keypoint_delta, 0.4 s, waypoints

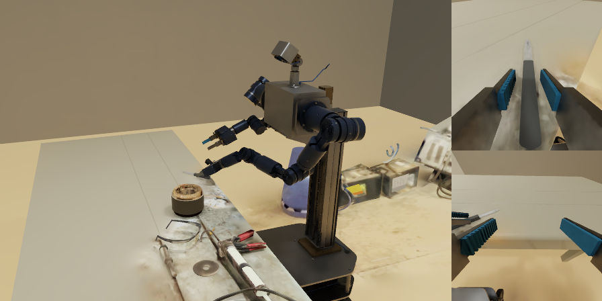R -107 769 2198, -86 39 -31, -35 -2 94, 92. L -134 848 1967, -74 53 42, 50 0 87, 34. Camera 866, 0 34 94, 100 0 0

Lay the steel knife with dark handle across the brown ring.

R500500500500500500500500500 L500500501483500470517500530
